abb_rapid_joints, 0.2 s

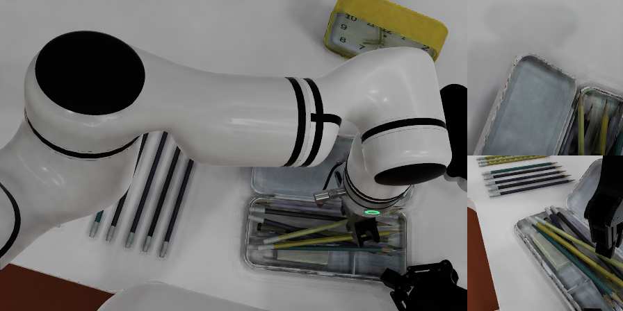R joints 22 72 -171 -80 -163 25 203, 249 -151 25, 29 69 -67, 92 -39 0, 0. L joints -89 -121 -38 -45 105 -67 -9, 306 -88 47, 4 -9 -100, -87 -48 0, 14. Camera 109 9 752, 32 8 -94, 25 -97 0
T_ROB_R: MoveAbsJ [21.6,72.4,-170.8,-79.6,-163.0,24.9,203.1], vmax, fine, tool0;
T_ROB_R: g_MoveTo 0.0;
T_ROB_L: MoveAbsJ [-89.1,-120.9,-38.4,-44.6,105.0,-67.4,-8.7], vmax, fine, tool0;
T_ROB_L: g_MoveTo 14.2;

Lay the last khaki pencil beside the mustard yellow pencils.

T_ROB_L: MoveAbsJ [-89.0,-123.4,-38.4,-39.9,105.1,-65.4,-6.2], vmax, fine, tool0;
T_ROB_L: g_MoveTo 13.9;
